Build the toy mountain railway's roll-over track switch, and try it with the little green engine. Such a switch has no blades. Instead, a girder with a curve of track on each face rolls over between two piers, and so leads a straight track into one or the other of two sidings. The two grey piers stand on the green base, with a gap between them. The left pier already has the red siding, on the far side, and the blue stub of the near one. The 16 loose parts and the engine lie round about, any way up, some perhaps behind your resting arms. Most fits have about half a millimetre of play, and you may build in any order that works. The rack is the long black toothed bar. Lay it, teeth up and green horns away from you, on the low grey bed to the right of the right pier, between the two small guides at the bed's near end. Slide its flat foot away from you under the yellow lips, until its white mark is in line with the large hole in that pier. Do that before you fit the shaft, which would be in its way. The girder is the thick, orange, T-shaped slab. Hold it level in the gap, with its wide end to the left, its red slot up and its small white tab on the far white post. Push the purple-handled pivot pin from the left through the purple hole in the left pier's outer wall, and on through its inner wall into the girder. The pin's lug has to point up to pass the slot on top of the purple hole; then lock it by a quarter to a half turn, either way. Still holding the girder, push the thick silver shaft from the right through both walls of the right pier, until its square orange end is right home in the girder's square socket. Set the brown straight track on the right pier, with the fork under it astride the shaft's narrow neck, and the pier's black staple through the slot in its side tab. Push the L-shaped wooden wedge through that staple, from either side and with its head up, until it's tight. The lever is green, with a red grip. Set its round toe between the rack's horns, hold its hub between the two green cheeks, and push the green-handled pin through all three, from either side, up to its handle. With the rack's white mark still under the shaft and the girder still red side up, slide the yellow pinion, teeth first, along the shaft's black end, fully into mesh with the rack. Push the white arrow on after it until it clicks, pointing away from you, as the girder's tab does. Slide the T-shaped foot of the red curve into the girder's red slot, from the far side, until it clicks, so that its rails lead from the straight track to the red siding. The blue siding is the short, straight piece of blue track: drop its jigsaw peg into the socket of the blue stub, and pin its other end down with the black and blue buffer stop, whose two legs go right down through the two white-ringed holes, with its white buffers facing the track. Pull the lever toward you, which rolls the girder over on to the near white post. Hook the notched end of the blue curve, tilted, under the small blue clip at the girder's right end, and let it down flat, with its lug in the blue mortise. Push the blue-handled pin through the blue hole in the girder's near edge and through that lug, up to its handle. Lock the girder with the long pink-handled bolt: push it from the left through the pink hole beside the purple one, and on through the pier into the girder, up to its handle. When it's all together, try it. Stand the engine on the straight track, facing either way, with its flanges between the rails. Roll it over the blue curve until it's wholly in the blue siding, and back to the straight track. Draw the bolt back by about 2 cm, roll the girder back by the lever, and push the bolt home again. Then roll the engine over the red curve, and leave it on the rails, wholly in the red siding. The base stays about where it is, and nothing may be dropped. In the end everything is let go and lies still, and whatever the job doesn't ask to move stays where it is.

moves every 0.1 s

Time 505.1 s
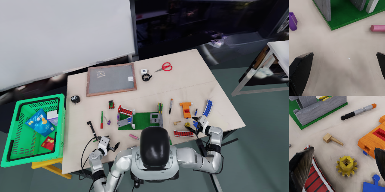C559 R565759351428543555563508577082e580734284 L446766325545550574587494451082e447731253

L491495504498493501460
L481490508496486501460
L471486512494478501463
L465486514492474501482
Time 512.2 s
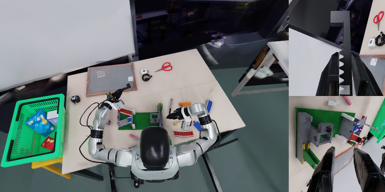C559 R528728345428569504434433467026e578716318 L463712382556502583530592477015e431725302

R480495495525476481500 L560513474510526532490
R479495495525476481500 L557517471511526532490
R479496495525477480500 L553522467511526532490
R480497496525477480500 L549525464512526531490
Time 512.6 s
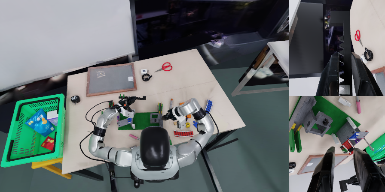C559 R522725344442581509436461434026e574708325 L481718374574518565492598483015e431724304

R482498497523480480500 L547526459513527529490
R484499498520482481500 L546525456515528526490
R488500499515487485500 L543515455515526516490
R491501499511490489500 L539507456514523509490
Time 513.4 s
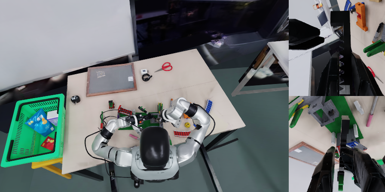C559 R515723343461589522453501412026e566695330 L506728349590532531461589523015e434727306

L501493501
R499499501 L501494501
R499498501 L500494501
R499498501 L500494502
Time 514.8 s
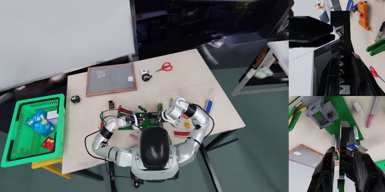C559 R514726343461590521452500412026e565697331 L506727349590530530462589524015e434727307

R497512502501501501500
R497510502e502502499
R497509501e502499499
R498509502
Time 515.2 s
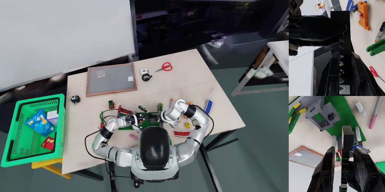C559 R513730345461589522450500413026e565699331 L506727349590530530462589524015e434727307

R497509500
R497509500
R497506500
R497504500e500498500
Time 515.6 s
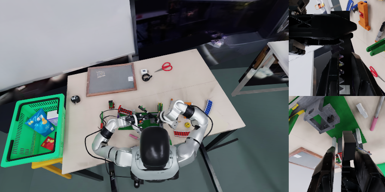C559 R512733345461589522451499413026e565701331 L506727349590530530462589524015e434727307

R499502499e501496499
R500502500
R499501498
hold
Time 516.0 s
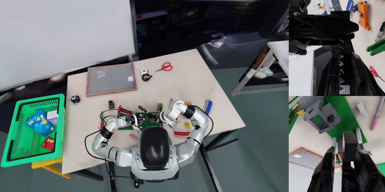C559 R512733345461589522450500413026e565700331 L506727349590530530462589524015e434727307

R499501498499499500474
R500500498500499500474
R500500499500499500488
R500500499500500500491
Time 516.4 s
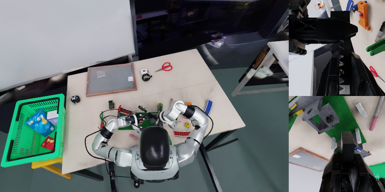C559 R512733345461589522451500413010e565700331 L506727349590530530462589524014e434727307

R500500500500500500491
R500500499500500500491
hold
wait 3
L500500500500500500516
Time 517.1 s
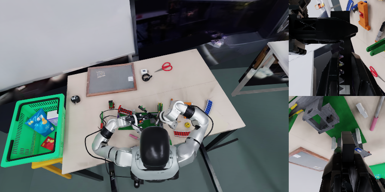C559 R512733345461589522451500413010e565700331 L506727349590530530462589524016e434727307

L500500500500500500516
L500500500500500500512
hold
hold
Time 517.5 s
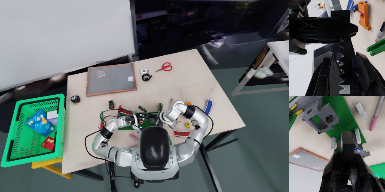C559 R512733345461589522451500413010e565700331 L506726349590530530462589524029e434727306

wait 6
L492497497
L483494494
R511495500497505500491 L479498490493499500500
R522490500495511501491 L481501489487499500500
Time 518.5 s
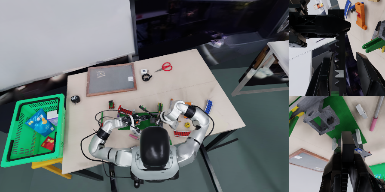C559 R513733345461590522449499414010e566700330 L501726347590532530461589522029e431725303

R533490498490520501491 L485509487477498500500
R535494496487526501491 L488516486469497500500
R530506492484531498491 L490521484463496500500
R523517490483534496491 L490523484461496500500
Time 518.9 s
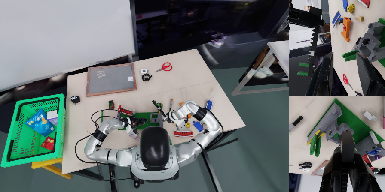C559 R527731344470593521422489439010e576695322 L496732341588542520460590486029e428719299

R511534485482535493491 L490523484460495500500
R504545483482536491491 L490523484460495500500
R494551481484532490491 L490524484459495501500
R489551481487529489491 L489524484460496501500
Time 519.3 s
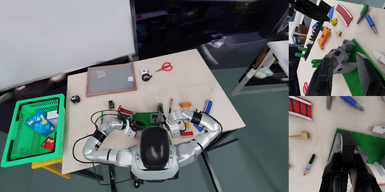C559 R527746337486599508403489477010e575698323 L493740335587549503461574445029e427717298

R487547485491523489491e478517522 L490522485463496501500
R487542488493519490491e475515520 L491519486467496501500
R492535493496513493491 L493515489475497501500
R496530495498508496491 L494512492481497501500
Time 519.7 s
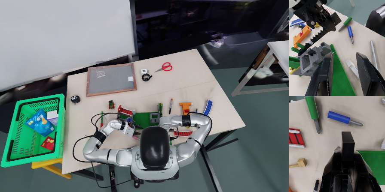C559 R522759333497600502400497496010e568704329 L490745331587548490462551423029e428717298

R500519498499504498491 L496507495489498501500
R500508502 L498504497494499501500
R500502503 L499502498497500500500
L499502499
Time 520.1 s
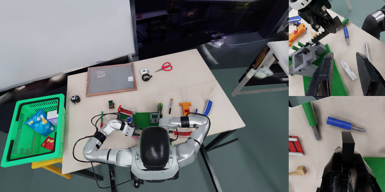C559 R522763332499600500400499499010e567707330 L489746330587547487463544418029e428717298

L499502499
L499501499
hold
hold
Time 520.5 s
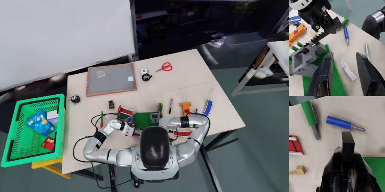C559 R522763332499600501400499499010e567707330 L489746330587547486463544418029e428718298

hold
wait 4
R500501500499499500491
R500502500498499500491
R500502499
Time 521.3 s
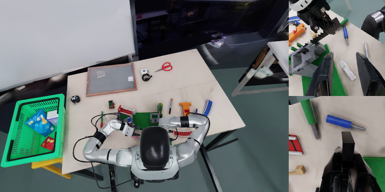C559 R522764333499600500400499499010e567707330 L489747330587547486463543418029e428718298

R500502499497500500491e497492503
R500502499497500500491e496491503
R500502498496500499491
R500502497496500500491
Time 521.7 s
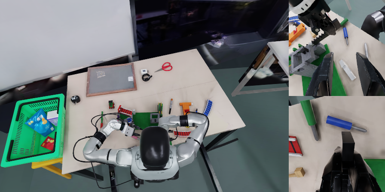C559 R522765333500600498400500499010e566705330 L489747330587547486463543418029e428718298

R499502499
R500502500
R500503500
R500504500
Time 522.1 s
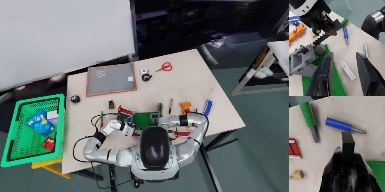C559 R522766332499600496400499499010e565705331 L489747330587547486463543418029e428718298

R500504501
R500503503
R500501504e497495502
R500500504e497495502
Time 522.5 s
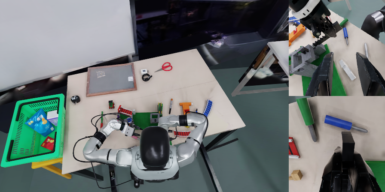C559 R522766333499600496400499499010e565705331 L489747330587547486463543418029e428718298

R500500502
hold
hold
hold
hold
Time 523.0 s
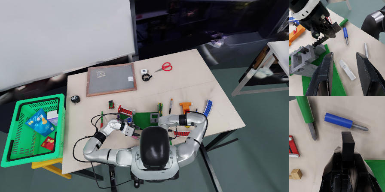C559 R522767334499600496400499499010e565705331 L489747330587547486463543418029e428718298

R500499501498500500491
R500500503
R500500504
R500500505
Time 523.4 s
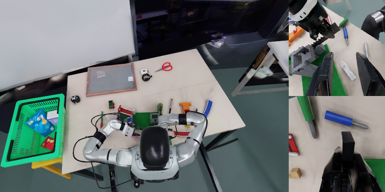C559 R522766335499600495400499498010e564705331 L489747330587547486463543418029e428718298

R500500505
R500500505
R500500503
R500500502
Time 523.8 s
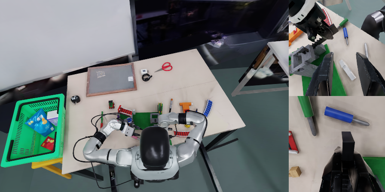C559 R522767336499600494400499498010e564705332 L489747330587547486463543418029e428718298

hold
hold
R500500505
R500500509
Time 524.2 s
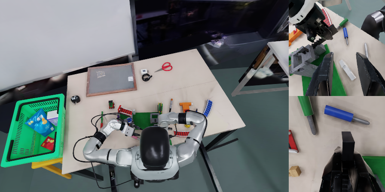C559 R522767337499600494400499498010e564705332 L489747330587547486463543418029e428718298

R500500508
R500500508
R500500508
R500500510
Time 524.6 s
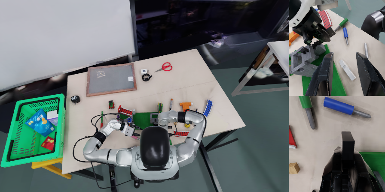C559 R522767339499600493400499498010e563705332 L489747330587547486463543418029e428718298

R500500508
R500500507502501500491
R500500507503501500491
R500500507503501500491
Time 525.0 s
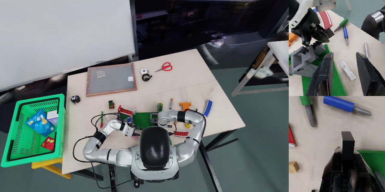C559 R522767340499600493400499498010e562705332 L489747330587547486463543418029e428718298

R500500507503500500491
R500500507503500500491
R500501507503500500491
R500501507503500500491
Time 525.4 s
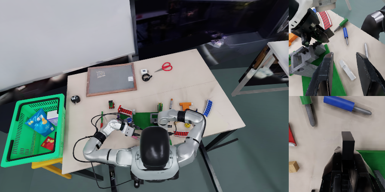C559 R522767340499600493400499498010e562705332 L489747330587547486463543418029e428718298

R500500507503501500491
R500500506503501500491
R500500506503501500491
R500500506503501500491
R500500506503501500491
R500500506503501500491
R500501506503501500491
R500500506503501500491
R500500506503501500491
R500500506503501500491
R500500506
R500500506
R500500506
R500500506502500500491
R500500506
R500500507
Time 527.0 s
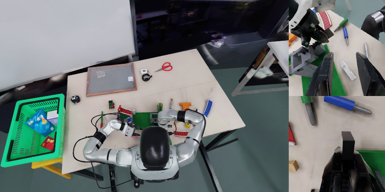C559 R522767340499600493400499497010e562705332 L489747330587547486463543418029e428718298

R500500506
R499500505
R499500505501500500491
R499500505
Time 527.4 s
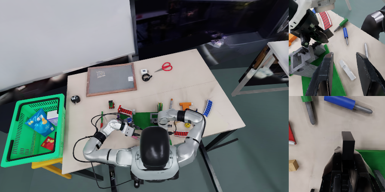C559 R522767341500600493400499497010e562705333 L489747330587547486463543418029e428718298

R500500505
R499500503
R499500503
R499500503
R499500503
R500500503
R499500503
R499500503
R499500503
R499500503
R499500503
R499500503
R499500503
R500500503
R500501503
R499500504
R500500504
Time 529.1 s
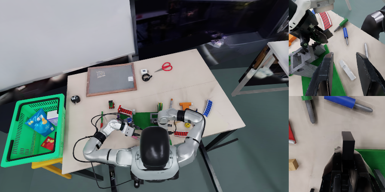C559 R522767341499600493400499497010e562705333 L489747330587547486463543418029e428718298

R500500504501500500491
R500500503
R500501502
hold
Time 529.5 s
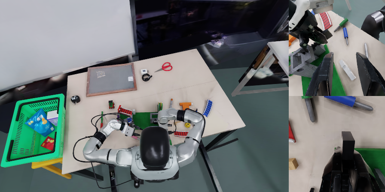C559 R522767342499600493400499497010e562705333 L489747330587547486463543418029e428718298

R500500502
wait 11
R500500501
R500500501500500500516
R500500501500500500516
R500500501500500500511
hold
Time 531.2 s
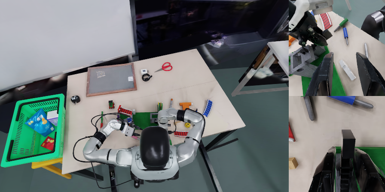C559 R522767342499600493400499498024e562705333 L489747330587547486463543418029e428718298

hold
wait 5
R500491501 L491491502501497500500
R500481501 L483482504501495500500
R499477500498502502500 L471468507502490499500
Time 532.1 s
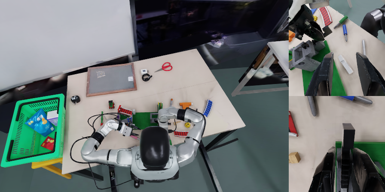C559 R522764344499600494400499498024e562703333 L484744330586549489466542416029e427710296

R497479497496504504500 L464460509503487497500
R495483496494507505506 L453459509504481497500
R495485497493509506506 L449458511506478495500
R494485497491512508500 L445469510506472493500
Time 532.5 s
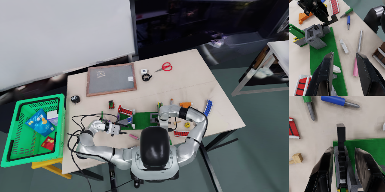C559 R521758342493599488400494506029e564700332 L468733330586550507484541410029e431687295

R494484499490516510500 L439483509504464490500
R493480500487521514500 L437513503495460493500
R493478501484526516500 L440528502492460495500
R495477503481529518500 L448542504489461494500e486526487
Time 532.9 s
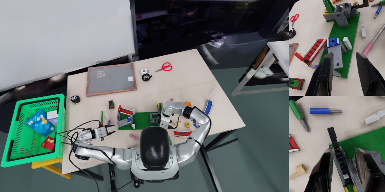C559 R520752343474594477407482533030e568700329 L450736332580541545530537412029e430689293

R496477505481530520500 L453548507488462494500
R500477509481530521500 L459554512485463493500
R502477512482530521500 L462557514482464494500
R506478516482531521500 L469548518485470494500
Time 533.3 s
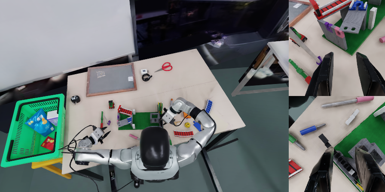C559 R521745345445579472431476568030e574702324 L439752337559542568568519429029e426699289

R510479518483531521500 L475540519487475495500
R517481520484531522500 L480531517490480496500
R521481521485531522500 L483527515491483497500
R528481523486531523500 L485522513492486498500
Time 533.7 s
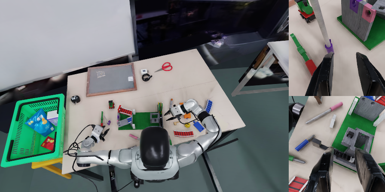C559 R527740352420558484468481593030e580704318 L434762344546546576584507445029e425705289

R533481523488532523500 L487519512493488498500
R541482523490532524500 L489516510494490498500
R546481523491532524500 L490514510494490498500
R547481521494530522500 L491509506496494500500
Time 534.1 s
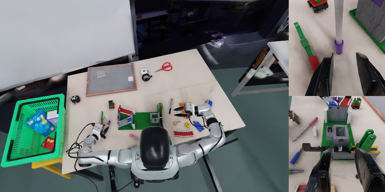C559 R541736359407534511509492599030e584707312 L432767348539549578589500455029e425708290

R547481518496528519500 L494506501497497501500
R539483512498521515500 L495503499
R531486509499516511500 L496502499
R519490506500510506500 L497501499
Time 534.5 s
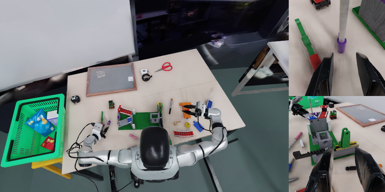C559 R553732363407520532533499594030e586708308 L431768348538551577590500456029e425709290

R511494503501506503500 L497501499
R506497501 L497501499
R505498500 L498501499
R504498500
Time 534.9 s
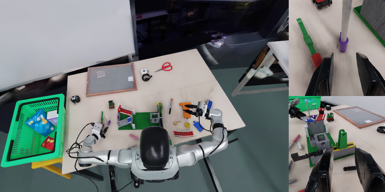C559 R554731363408518535535499594030e586708307 L431768348537551578590500457029e425709290

R504499500
R502499500
hold
hold
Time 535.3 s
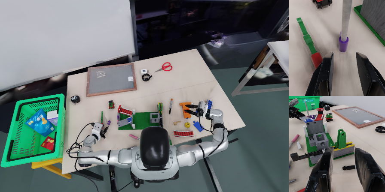C559 R555731363408518536536499593030e586708307 L431768348537551578590500457029e426709289

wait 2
Le500507487
Le500515475
L500493507504500500500e503523469
L498485514506501501500e506527472
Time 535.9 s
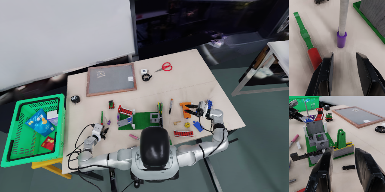C559 R555731363408518536537499593030e586708307 L431769348538550578590499457029e426714283

L496492506503500502500e509530473
L493503495498498503500e513534474
L491508488495497502500
L488507489495496503500
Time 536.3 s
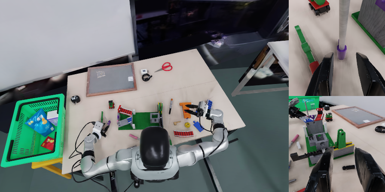C559 R555731363408518536537499593030e586708307 L432767350538549578589501455029e428722277

L489505491497496502500
L494504494
L496502497
L497500499
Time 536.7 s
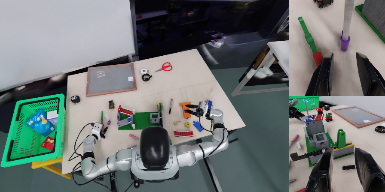C559 R555731363408518536537499593030e586708307 L430768348536551578590501457029e429723276

hold
hold
hold
hold
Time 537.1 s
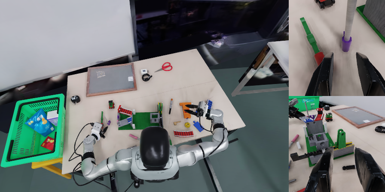C559 R555731363408518536537499593030e586708307 L430768348535551578591501458029e429724275

hold
L504505505
L507508510500501499500
L507509511
L504511507
